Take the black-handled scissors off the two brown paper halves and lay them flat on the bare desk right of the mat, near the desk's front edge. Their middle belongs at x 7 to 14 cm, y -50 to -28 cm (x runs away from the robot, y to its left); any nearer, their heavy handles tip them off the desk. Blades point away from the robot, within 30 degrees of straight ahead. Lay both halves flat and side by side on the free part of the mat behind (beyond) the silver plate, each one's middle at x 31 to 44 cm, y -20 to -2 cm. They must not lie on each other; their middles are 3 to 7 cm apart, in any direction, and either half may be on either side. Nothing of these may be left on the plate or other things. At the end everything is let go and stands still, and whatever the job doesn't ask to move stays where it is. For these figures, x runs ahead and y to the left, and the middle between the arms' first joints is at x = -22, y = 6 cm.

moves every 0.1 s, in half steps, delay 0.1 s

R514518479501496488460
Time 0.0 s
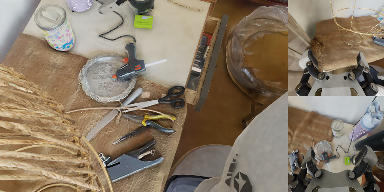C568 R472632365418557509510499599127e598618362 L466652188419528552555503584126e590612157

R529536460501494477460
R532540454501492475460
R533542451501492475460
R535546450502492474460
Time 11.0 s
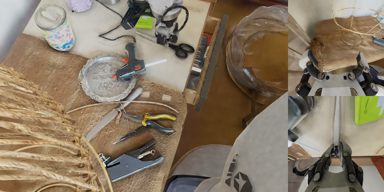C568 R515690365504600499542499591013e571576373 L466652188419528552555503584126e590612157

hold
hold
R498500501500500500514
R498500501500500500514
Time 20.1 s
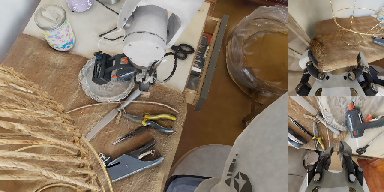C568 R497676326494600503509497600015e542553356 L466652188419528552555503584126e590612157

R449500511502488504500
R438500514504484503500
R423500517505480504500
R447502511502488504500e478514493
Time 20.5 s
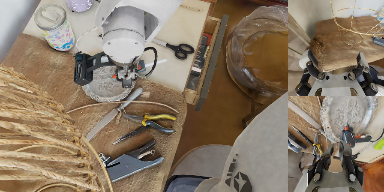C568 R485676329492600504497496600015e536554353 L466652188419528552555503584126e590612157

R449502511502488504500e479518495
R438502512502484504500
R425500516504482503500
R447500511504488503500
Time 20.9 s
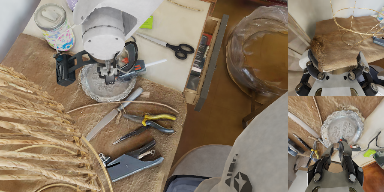C568 R474676332490599505486494599015e530556350 L466652188419528552555503584126e590612157

R447502511502488504500
R437502513502482504500
R423500517503482505500
R454500511502490504500
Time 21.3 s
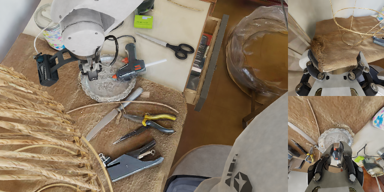C568 R462676335487599505475492597015e525559346 L466652188419528552555503584126e590612157

R454504511504490503500
R441506512504484503500
R438506512502484504500
R446518512502486504500
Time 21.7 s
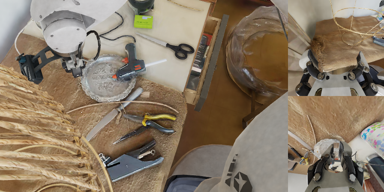C568 R451676337485599505466490594015e520564343 L466652188419528552555503584126e590612157

R450528512502488504500
R462526509501490502500
R475528504
R483530502
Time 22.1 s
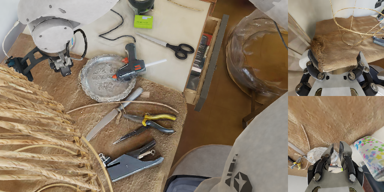C568 R443680339483598505459489590015e515570340 L466652188419528552555503584126e590612157

R489530501
R491524500
R493514499e488504481
R495512498e490502480
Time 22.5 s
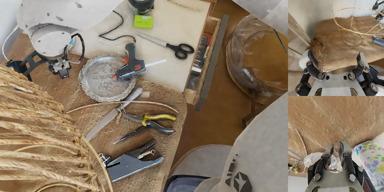C568 R440685340483598504459489590015e513576338 L466652188419528552555503584126e590612157

R498512505
R498514505
R500518500
R498518501
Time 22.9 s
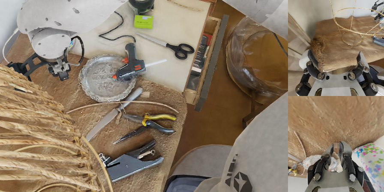C568 R440687340483598505459488590015e511577335 L466652188419528552555503584126e590612157

R498512501
R500508500e494500488
Re494496488
R500500504
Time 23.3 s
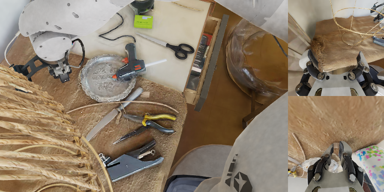C568 R440690339483598504458489590015e511578334 L466652188419528552555503584126e590612157

R497498504
hold
hold
hold
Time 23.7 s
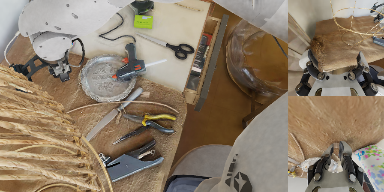C568 R440689340483598505458488590015e510578334 L466652188419528552555503584126e590612157

hold
R500500500500500500517
R500500500500500500517
R500500500500500500512
hold
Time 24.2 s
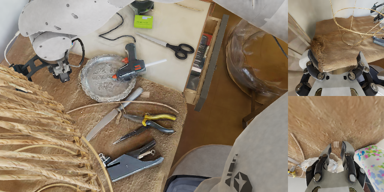C568 R440689340483598505458488590029e510578334 L466652188419528552555503584126e590612157

hold
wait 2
R504476498
R505452497
R522436495502486499500
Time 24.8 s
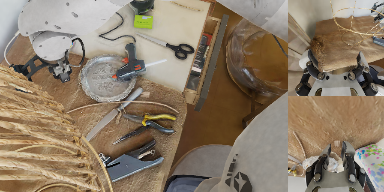C568 R440687339483598504458489590030e511575334 L466652188419528552555503584126e590612157

R541434492503472496500
R561458487502466495500
R570480486500468496500
R561494487499478494500
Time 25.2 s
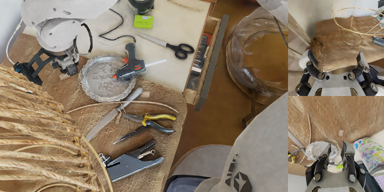C568 R449677338484599502441489580030e516562336 L466652188419528552555503584126e590612157

R559496488502478495500
R564496485503472496500
R561498487500476496500
R561498487500476496500
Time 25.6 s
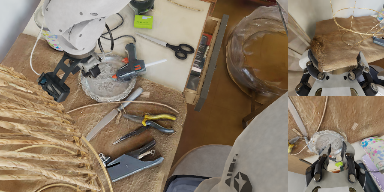C568 R461676335487599501427490568030e521555338 L466652188419528552555503584126e590612157

R567498486500472496500
R558500486500478496500
R558500486502478495500
R564498485502472495500
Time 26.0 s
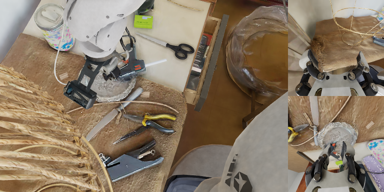C568 R473676332490600499416492554030e525550339 L466652188419528552555503584126e590612157

R558498486500478496500e524486517
R559500488500478496500e526488520
R563500483500472496500
R556500482498478496500
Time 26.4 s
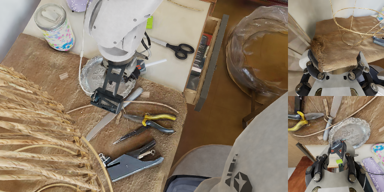C568 R485677330494600499407495537030e529547342 L466652188419528552555503584126e590612157

R548504489501482497500
R542508490501482497500
R539510489500482496500
R529508494499488498500
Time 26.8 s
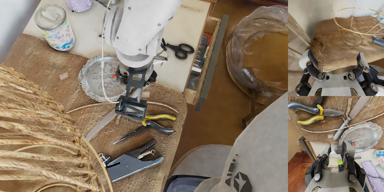C568 R494678327497600498403497523030e532545342 L466652188419528552555503584126e590612157

R521512496500490500500
R514514497500492500500
R512514496501494497500
R512514496501494497500
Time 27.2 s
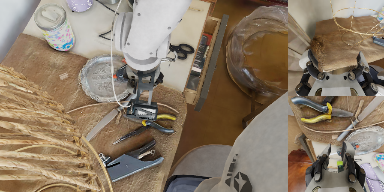C568 R498680327497600498401498517030e532546343 L466652188419528552555503584126e590612157

R510512497499492498500e497512508
R510512497500492500500e498512510
R511512494
R506508495
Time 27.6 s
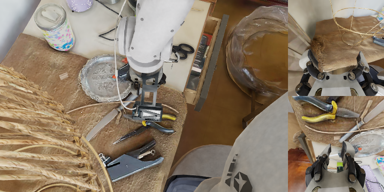C568 R500682327498600498401499512030e531548344 L466652188419528552555503584126e590612157

R503504496
hold
hold
hold
R499510498500500500475
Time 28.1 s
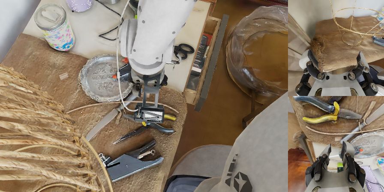C568 R501683326498600498401499512030e530548344 L466652188419528552555503584126e590612157

R499520498499504498475
R498526501499504498485
R498526501
R499520498
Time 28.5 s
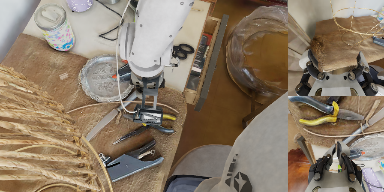C568 R501687326499600498401499514002e528551344 L466652188419528552555503584126e590612157

R499516498
R497510499
R499508498
R499504498
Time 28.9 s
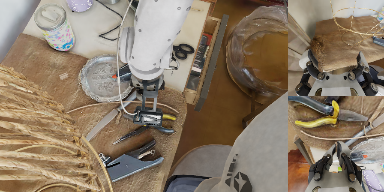C568 R501690326499600498401500514002e527554345 L466652188419528552555503584126e590612157

R499504498
R497502499
R497504499
R504502500
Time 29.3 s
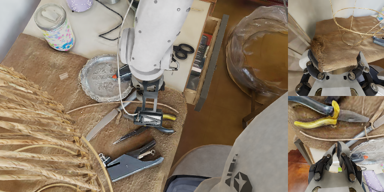C568 R501690326499600498401500514002e527554345 L466652188419528552555503584126e590612157

R513500500
R520500499
R522500500
R523500501
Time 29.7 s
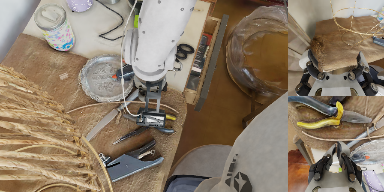C568 R503690326499600497401499514002e527554345 L466652188419528552555503584126e590612157

R523500501
R517494502
R508488503
R495470503
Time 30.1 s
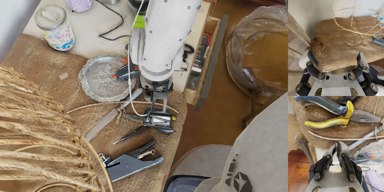C568 R506690326499600497401499514002e529553346 L466652188419528552555503584126e590612157

R486456503
R486468503
R491488500e511496508
Re506504508
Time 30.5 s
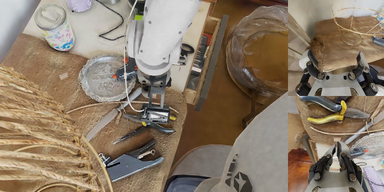C568 R504684326499600498401499514002e531549345 L466652188419528552555503584126e590612157

hold
hold
hold
R499510498500500500529
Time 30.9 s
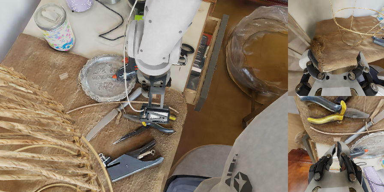C568 R504684326499600498401499514002e532549346 L466652188419528552555503584126e590612157

R498518496500500500529
R496522497501502502519
R496516500
R498514501
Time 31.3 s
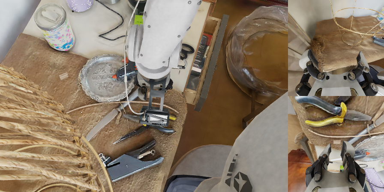C568 R504687325499600498401499515030e530551346 L466652188419528552555503584126e590612157

R498514501
R498512501
R498508501
R496506500
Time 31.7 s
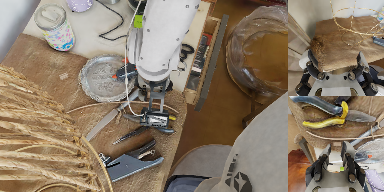C568 R504690326499600498401499515030e529553346 L466652188419528552555503584126e590612157

R497504499
R497504499
hold
R498502501
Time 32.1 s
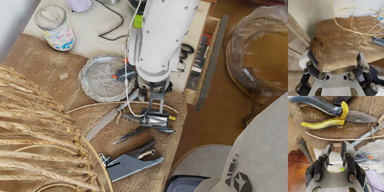C568 R504690325499600498401499515030e528554346 L466652188419528552555503584126e590612157

hold
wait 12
R498502501500500500485
R498502501500500500485
R498502501500500500489
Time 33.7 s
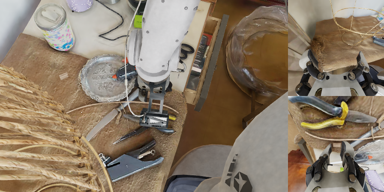C568 R504690325499600498401499515024e528554346 L466652188419528552555503584126e590612157

R498500501500500500495
R498498501500500500495
R498498501500500500495
R498490501500500500505
R498482501
R498458501
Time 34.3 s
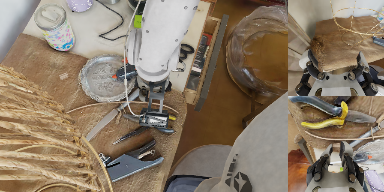C568 R504690325499600498401499514021e529553346 L466652188419528552555503584126e590612157

R498440501
R496458502
R496484502
hold
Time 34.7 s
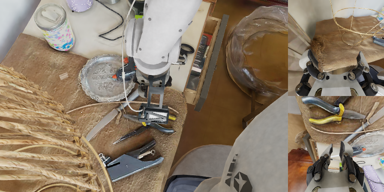C568 R504682325499600498401499514021e533547346 L466652188419528552555503584126e590612157

hold
hold
R471480506499516503500
R445460511500530504500
R421464512500532509500
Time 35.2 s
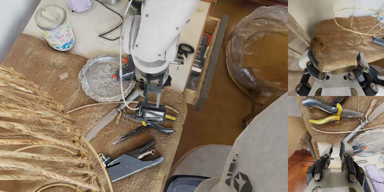C568 R502679326499600497403500523021e533547345 L466652188419528552555503584126e590612157

R418482507500528509500
R438494503500520504500
R440498502500520504500
R433500501500526504500
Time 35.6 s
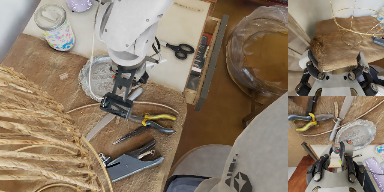C568 R488676327494600498409495541021e532547344 L466652188419528552555503584126e590612157

R440502502500520504500e480524501
R440502502500520504500e480526501
R432502499498528505500
R439500500498522505500
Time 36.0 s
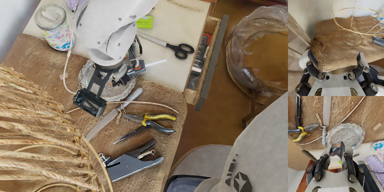C568 R476676328491600499418493557021e527551343 L466652188419528552555503584126e590612157

R439502500500520504500
R433502501500526504500
R439500500500520504500
R440500502500520504500
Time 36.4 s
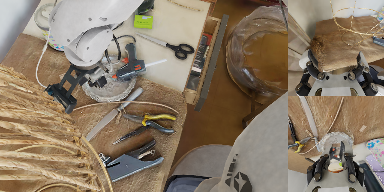C568 R463675328488599501429491570021e522556340 L466652188419528552555503584126e590612157

R433502501498526505500
R441502499498522505500
R440506502500522504500
R433510501500526504500
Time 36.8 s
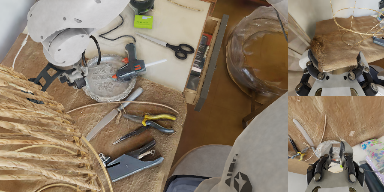C568 R451676328485599502442490581021e517561337 L466652188419528552555503584126e590612157

R445508499500518504500
R457520500499516503500
R460530501499518503500
R469528500499514503500
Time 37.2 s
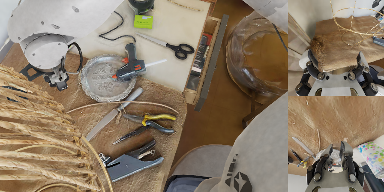C568 R441678329483599504455488588021e513568334 L466652188419528552555503584126e590612157

R481526498501506502500
R488528499
R492528497
R494524501e488514481
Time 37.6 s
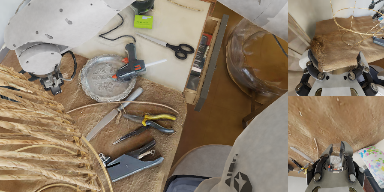C568 R437683329483598505459488590021e510574331 L466652188419528552555503584126e590612157

R496512500e490504480
R498510505
R497512504
R497516499
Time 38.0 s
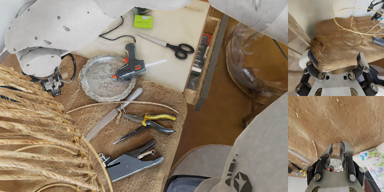C568 R436686329482598505459488590021e508576329 L466652188419528552555503584126e590612157

R499518498
R498516501
R498510501
R500504500e496498488
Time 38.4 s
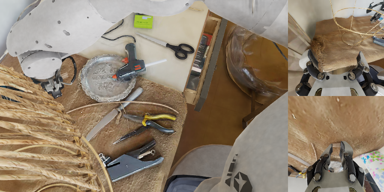C568 R436689329482598505459488590021e508578328 L466652188419528552555503584126e590612157

Re496496488
hold
hold
hold
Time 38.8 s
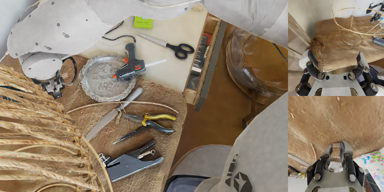C568 R436689329483598505459488590021e507578327 L466652188419528552555503584126e590612157

hold
R498500501498500501515
R498500501498500501515
R501500502500500500511
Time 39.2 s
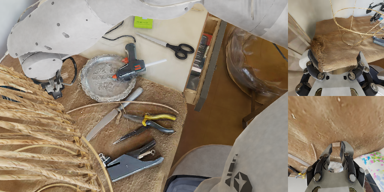C568 R436689328482598505458488590028e507578327 L466652188419528552555503584126e590612157

hold
hold
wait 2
R500478500
R500454500
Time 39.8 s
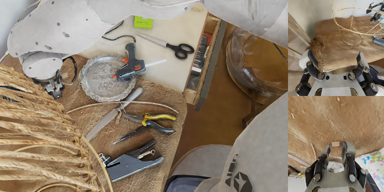C568 R436689329483598505458488590035e508577327 L466652188419528552555503584126e590612157

R511432499
R522422495
R549420490
R570420488
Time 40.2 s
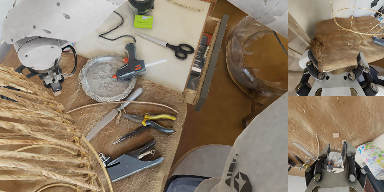C568 R440676329483598505459488590035e511566329 L466652188419528552555503584126e590612157

R549452490
R515482494
hold
hold
